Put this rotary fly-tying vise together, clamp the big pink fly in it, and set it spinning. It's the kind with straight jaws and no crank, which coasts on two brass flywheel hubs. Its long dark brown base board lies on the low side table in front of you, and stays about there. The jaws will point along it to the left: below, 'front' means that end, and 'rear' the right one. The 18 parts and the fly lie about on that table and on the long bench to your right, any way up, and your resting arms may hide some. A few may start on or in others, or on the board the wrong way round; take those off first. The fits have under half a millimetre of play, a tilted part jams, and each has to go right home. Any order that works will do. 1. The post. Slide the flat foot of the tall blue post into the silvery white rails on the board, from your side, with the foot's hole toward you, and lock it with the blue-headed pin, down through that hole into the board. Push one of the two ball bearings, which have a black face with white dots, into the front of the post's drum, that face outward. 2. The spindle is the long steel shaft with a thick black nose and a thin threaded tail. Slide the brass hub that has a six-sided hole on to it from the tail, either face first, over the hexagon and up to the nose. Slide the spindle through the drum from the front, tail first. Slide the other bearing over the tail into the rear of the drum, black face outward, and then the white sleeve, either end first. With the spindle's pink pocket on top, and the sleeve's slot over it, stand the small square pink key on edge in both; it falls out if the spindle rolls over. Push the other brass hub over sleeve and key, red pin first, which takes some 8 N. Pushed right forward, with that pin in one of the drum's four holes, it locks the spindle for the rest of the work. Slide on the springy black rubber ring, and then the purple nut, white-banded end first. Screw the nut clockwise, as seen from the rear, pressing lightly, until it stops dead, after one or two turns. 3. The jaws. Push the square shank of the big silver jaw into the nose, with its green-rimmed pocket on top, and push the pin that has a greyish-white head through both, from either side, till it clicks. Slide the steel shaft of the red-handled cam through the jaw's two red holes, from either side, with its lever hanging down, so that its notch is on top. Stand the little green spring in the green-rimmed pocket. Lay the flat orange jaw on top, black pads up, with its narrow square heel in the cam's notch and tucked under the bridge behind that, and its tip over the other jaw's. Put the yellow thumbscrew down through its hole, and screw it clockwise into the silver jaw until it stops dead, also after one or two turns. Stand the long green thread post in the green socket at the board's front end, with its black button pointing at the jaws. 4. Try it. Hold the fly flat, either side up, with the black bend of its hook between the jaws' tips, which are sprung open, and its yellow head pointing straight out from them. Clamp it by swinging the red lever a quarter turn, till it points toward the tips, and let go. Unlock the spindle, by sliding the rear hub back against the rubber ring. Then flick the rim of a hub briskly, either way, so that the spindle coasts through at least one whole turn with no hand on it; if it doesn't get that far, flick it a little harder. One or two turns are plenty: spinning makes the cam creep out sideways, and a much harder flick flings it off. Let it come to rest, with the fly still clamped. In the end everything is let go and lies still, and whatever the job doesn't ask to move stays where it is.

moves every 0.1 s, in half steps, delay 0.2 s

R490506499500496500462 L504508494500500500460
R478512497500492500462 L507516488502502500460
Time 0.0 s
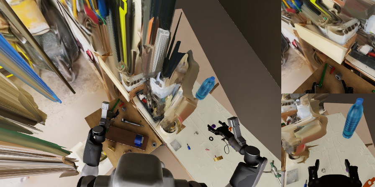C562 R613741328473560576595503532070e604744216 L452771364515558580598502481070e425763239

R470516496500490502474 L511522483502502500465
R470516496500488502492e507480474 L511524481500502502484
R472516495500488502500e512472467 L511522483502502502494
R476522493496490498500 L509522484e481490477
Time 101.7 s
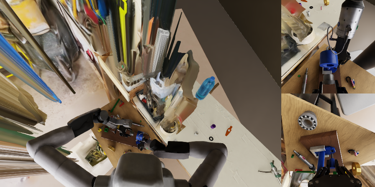C562 R498798310458587526450501414013e603726284 L485777322561578484475500403035e386694284

L514496491
L512496493
L508498496
hold
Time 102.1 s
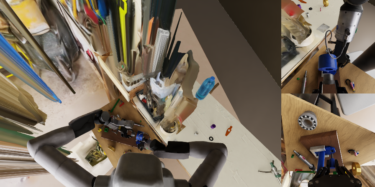C562 R498798310458587526450501414013e603726284 L487777321561578484475500403035e387694285

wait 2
R500504500
R500506500
R500510498
R500510498
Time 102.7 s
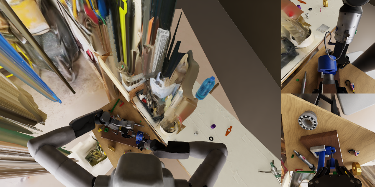C562 R498798310458587526450502414013e603727284 L488777320561578484475500403035e387694285

R500512498498500498490
R498510498
R500510496
R500510496e498494508
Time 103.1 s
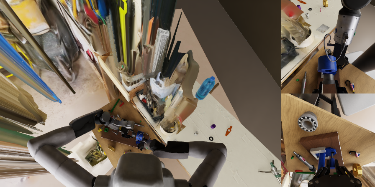C562 R498800310458587526450502414013e603727284 L488777320561578484475500403035e387694285

R500510498e498492508
R502504502
hold
hold
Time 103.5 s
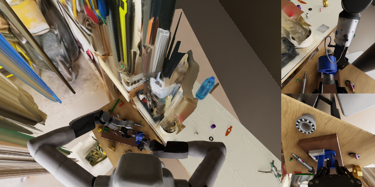C562 R498801310458587526450501414013e602726285 L488777320561578484475500403035e387694285

hold
R500504500
R500506500
R500510500
R500510500
R500510500
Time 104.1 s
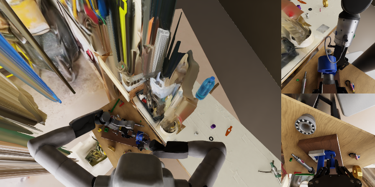C562 R498802310458587526450501414013e602726285 L488777320561578484475500403035e387694285

R500510500
R500512500
R500512500
R500510500
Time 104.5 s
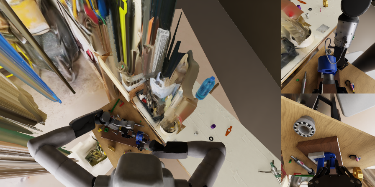C562 R498804310458587526450501413013e602727285 L488777320561578484475500403035e387694285

R500506500
hold
hold
hold
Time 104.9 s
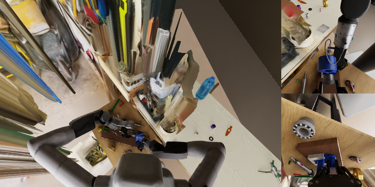C562 R498805310458587526450501413013e602727285 L488777320561578484475500403035e387694285

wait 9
R500502500500500500514
R500500500500500500509
R500500500500502500506
R500500498
hold
hold
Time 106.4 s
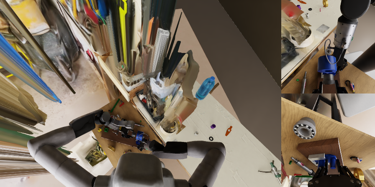C562 R498805310459587526449502414022e602727285 L488777320561578484475500403035e387694285

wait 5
R506490498
R512480495498500500500
R518476497
R518474499498502502500
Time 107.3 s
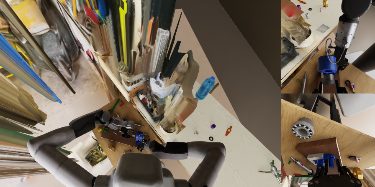C562 R498804309458587525449501414022e603727284 L488777320561578484475500403035e387694285

R518474497
R512484501
R516490505496504504500
R524492507488508509500
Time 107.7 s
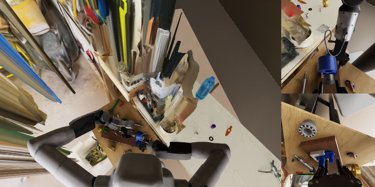C562 R501799308457587524449499414022e606724282 L488777320561578484475500403035e387694285

R533492512486510509500
R531492514488510509500
R531490514490510508500
R531490514489510511500
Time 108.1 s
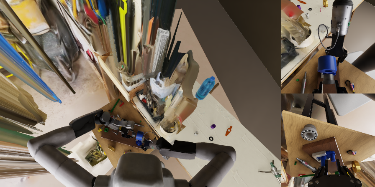C562 R505797308453586519445488417022e611721278 L488777320561578484475500403035e387694285

R531490516489510511500
R529492517490510508500
R527488517491510510500
R527486517491510510500
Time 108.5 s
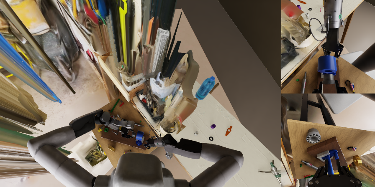C562 R510795310447584515442477422022e616717273 L488777320561578484475500403035e387694285

R529484519491512510500
R525484517491510510500
R523484519491510510500
R519482521491512512500
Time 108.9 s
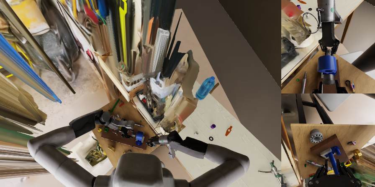C562 R514792311441580512439466428022e619714268 L488777320561578484475500403035e387694285

R519480521491512514500
R519482519493510510500
R517482519493510510500
R511476519491510514500
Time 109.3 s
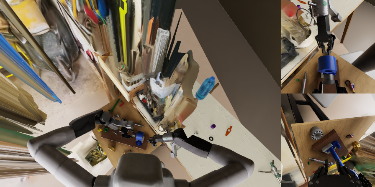C562 R517788314434575510438455436022e622711265 L488777320561578484475500403035e387694285

R511476523491510514500
R511482521495508512500
R507482522495508512500
R503480520491510514500
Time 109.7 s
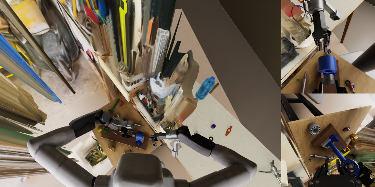C562 R518784317428568510440444443022e623710263 L488777320561578484475500403035e387694285

R503478522491510516500
R503484518493508512500
R501486518493508512500
R495482518491508516500
